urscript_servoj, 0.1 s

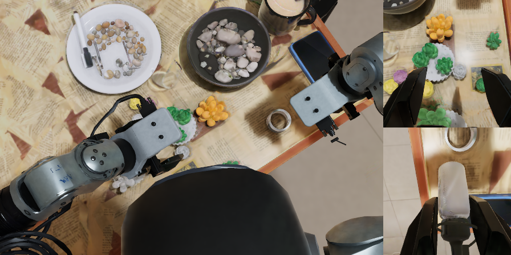R joints -28 -73 17 -20 -11 9 89, 212 -229 97, -4 8 -100, 95 32 -1, 26. L joints -47 65 -37 -45 -70 63 -4, 196 36 100, 18 -62 -76, -95 -30 1, 56. Camera 101 18 732, 17 -3 -98, -20 -98 0
servoj([-0.4802, -1.2787, 0.2916, -0.3440, -0.1937, 0.1574, 1.5542]) # right
rq_move(173) # right
servoj([-0.8201, 1.1353, -0.6372, -0.7801, -1.2182, 1.0970, -0.0744]) # left
rq_move(79) # left

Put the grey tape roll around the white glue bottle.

servoj([-0.5385, -1.3009, 0.4256, -0.5462, -0.3737, 0.1437, 1.5489]) # right
rq_move(207) # right
servoj([-0.8267, 1.1360, -0.6354, -0.7740, -1.2241, 1.1036, -0.0761]) # left
rq_move(78) # left
